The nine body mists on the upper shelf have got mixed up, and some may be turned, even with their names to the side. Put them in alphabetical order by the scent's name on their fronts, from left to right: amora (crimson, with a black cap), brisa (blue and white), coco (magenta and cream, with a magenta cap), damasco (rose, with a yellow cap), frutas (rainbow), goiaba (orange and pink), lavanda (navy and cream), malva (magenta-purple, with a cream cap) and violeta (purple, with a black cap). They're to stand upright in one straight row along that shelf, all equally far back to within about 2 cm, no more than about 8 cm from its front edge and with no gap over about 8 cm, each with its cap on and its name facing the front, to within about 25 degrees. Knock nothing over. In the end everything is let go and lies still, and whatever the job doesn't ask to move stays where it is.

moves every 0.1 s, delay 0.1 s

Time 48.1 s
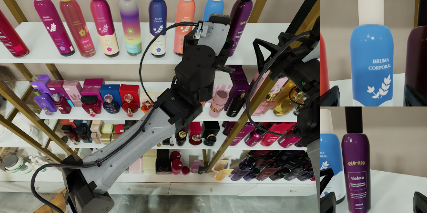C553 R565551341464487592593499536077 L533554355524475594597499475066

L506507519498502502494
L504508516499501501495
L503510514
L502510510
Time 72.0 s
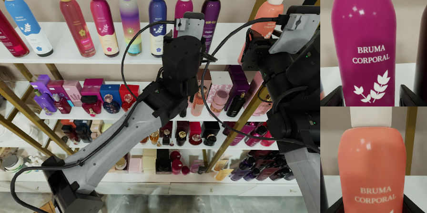C553 R558547343502488599600498498045 L515558356505489599600502495057

L483484445502498499505
L469485449502497499505
L444489464502495499505
L427490476502495499500
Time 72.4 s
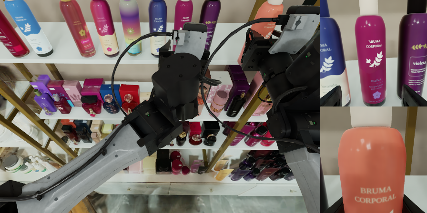C553 R558547343502488599600498498045 L509554338507488599600501493063

L417493489502495499500
L416495497502497499500
L425498505501499500505
L435503511499502501505
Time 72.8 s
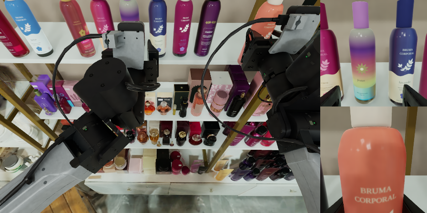C553 R558547343502488599600498498045 L477550334497484599600498502066

L456508518497504502500
L474513523496506503500
L497515519496507503500
L507515514496506503500
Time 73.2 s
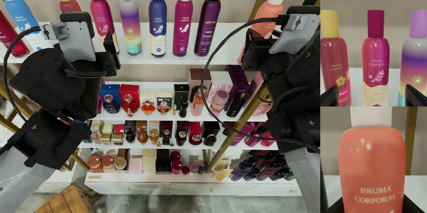C553 R558547343502488599600498498045 L461548338496483598600498503069

L511514510496505502500
L509513509496503502500
L507513509496501502500
L505513509496500502500
